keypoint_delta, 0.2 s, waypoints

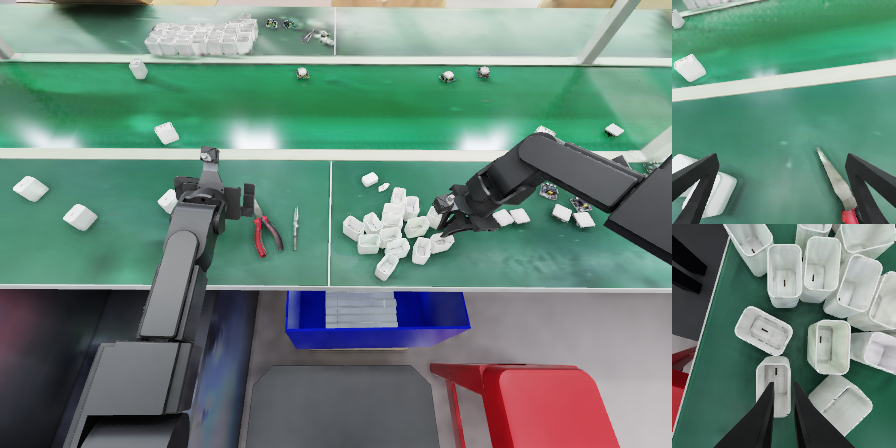R 233 559 302, -41 90 -12, -27 0 96, 14. L -239 520 389, -8 55 83, 99 16 -1, 99. Base. Camera 621, 0 87 49, 100 0 0

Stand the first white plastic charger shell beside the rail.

R499501502498497494495497503 L500500500 B500500500
